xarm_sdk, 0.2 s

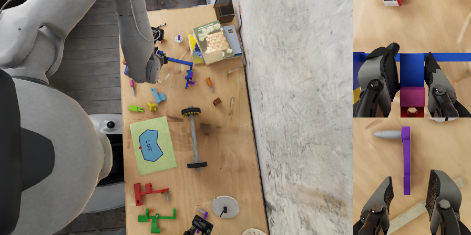R 375 -311 44, 39 31 -87, 80 -57 15, 40. L 284 424 80, 21 61 -77, 94 -33 0, 26. Camera 310 -26 949, 2 19 -98, 99 -10 0
right.set_servo_cartesian([374.7, -311.4, 44.3, 169.9, -27.9, 59.2])
right.set_gripper_position(283)
left.set_servo_cartesian([284.2, 424.0, 79.6, 180.0, -40.1, 70.7])
left.set_gripper_position(185)

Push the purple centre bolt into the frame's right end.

right.set_servo_cartesian([374.8, -310.7, 24.0, 169.9, -27.8, 59.1])
right.set_gripper_position(284)
left.set_gripper_position(0)
